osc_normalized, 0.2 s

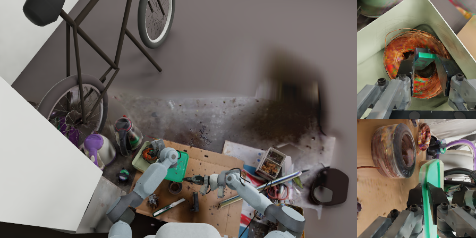R 405 5 73, 10 95 -31, 8 30 95, 8. L 588 213 47, 39 43 -81, 54 -83 -17, 26. Camera 65 15 1439, 48 2 -88, 3 -100 -1

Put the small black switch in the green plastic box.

[0.000, 0.000, 0.000, 0.000, 0.000, 0.000, 1.00, 0.022, -0.013, 0.108, -0.054, -0.046, 0.076, 1.00]
